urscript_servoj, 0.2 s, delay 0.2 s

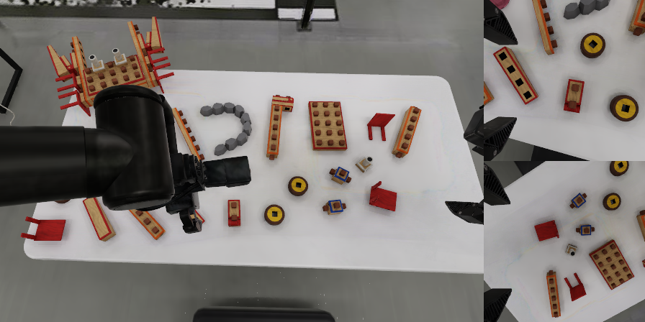R joints -102 -74 86 -134 -73 87 12, 391 -303 254, 29 0 -96, 83 -49 25, 103. L joints 68 134 55 -122 77 62 -6, 375 197 115, 9 -1 -100, -97 -21 -9, 94. Camera 213 86 740, 39 1 -92, 2 -100 0
servoj([-1.7756, -1.2861, 1.4974, -2.3314, -1.2677, 1.5144, 0.2179]) # right
rq_move(0) # right
servoj([1.1793, 2.3404, 0.9572, -2.1303, 1.3405, 1.0867, -0.1019]) # left
rq_move(24) # left

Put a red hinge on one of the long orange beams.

servoj([1.2843, 2.5165, 0.9808, -2.0135, 1.3418, 1.0547, -0.1096]) # left
rq_move(38) # left
